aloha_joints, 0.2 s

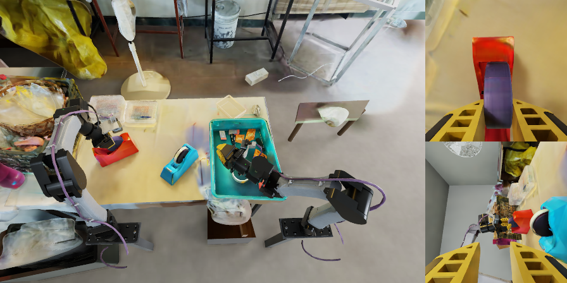R joints 57 87 36 49 9 90, 262 -39 222, 67 75 -2, -1 -2 -100, 27. L joints 13 105 90 -69 19 74, 364 432 132, 16 -29 -94, -88 -48 0, 22. Camera -144 17 987, 50 -3 -87, -3 -100 2
[0.236, 1.837, 1.564, -1.211, 0.326, 1.286, 0.24, 0.997, 1.514, 0.635, 0.855, 0.158, 1.568, 0.29]

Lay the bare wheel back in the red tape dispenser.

[0.239, 1.849, 1.533, -1.176, 0.329, 1.290, 0.10, 0.997, 1.514, 0.635, 0.855, 0.158, 1.568, 0.30]
